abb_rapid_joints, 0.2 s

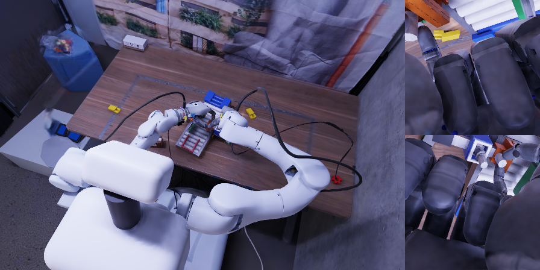R joints 12 -60 -69 -144 45 -79 0, 474 -70 208, -14 34 -93, -89 36 27, 62, tips -58 -128 242, -53 -202 242, -19 -136 143, 4 -133 146, 21 -137 140. L joints 54 11 20 -109 64 -7 -35, 526 -33 114, 9 -30 -95, 99 -10 13, 9, tips -76 156 213, -76 175 214, -35 142 113, -14 142 110, 7 145 107. Camera -170 -242 1221, 48 18 -86, 34 -94 0
T_ROB_R: MoveAbsJ [11.8,-60.0,-69.0,-144.0,44.6,-78.5,-0.2], vmax, fine, tool0;
T_ROB_R: g_MoveTo 61.7;
T_ROB_R: Set_thumb [-58.0,-127.8,241.6];
T_ROB_R: Set_index [-53.4,-201.9,241.7];
T_ROB_R: Set_middle [-18.9,-135.5,143.5];
T_ROB_R: Set_ring [4.3,-132.6,146.3];
T_ROB_R: Set_little [21.1,-136.9,139.7];
T_ROB_L: MoveAbsJ [54.2,10.8,20.0,-109.2,63.5,-7.2,-34.7], vmax, fine, tool0;
T_ROB_L: g_MoveTo 9.3;
T_ROB_L: Set_thumb [-75.7,156.4,212.5];
T_ROB_L: Set_index [-76.1,175.3,214.1];
T_ROB_L: Set_middle [-35.1,141.8,113.4];
T_ROB_L: Set_ring [-13.9,141.7,109.6];
T_ROB_L: Set_little [7.1,145.1,107.1];

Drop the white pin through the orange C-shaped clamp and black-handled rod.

T_ROB_R: g_MoveTo 63.6;
T_ROB_R: Set_thumb [-58.0,-128.1,241.6];
T_ROB_R: Set_index [-53.3,-201.5,241.7];
T_ROB_R: Set_middle [-18.9,-135.4,143.7];
T_ROB_L: MoveAbsJ [54.3,10.8,20.1,-108.8,63.6,-7.4,-34.1], vmax, fine, tool0;
T_ROB_L: g_MoveTo 0.0;
T_ROB_L: Set_thumb [-75.9,156.2,212.6];
T_ROB_L: Set_middle [-35.1,141.7,113.6];
